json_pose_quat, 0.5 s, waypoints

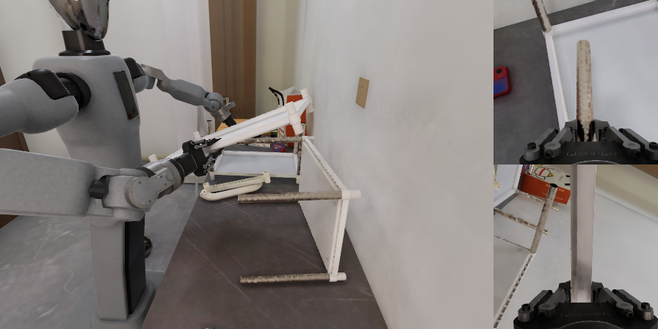R 400 -149 389, 48 88 7, -39 14 91, 21. L 433 624 114, 63 -5 -77, -24 -96 -13, 21. Camera 514 -856 646, -5 91 -41, 100 6 0
{"right": {"position": [0.400, -0.149, 0.389], "rotation": [0.323, 0.028, 0.681, 0.656], "gripper": 0.021}, "left": {"position": [0.433, 0.624, 0.114], "rotation": [0.023, -0.932, 0.136, -0.336], "gripper": 0.021}}

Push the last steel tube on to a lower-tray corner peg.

{"right": {"position": [0.400, -0.150, 0.389], "rotation": [0.324, 0.029, 0.681, 0.656], "gripper": 0.000}, "left": {"position": [0.412, 0.633, 0.164], "rotation": [0.098, -0.856, 0.391, -0.323], "gripper": 0.000}}
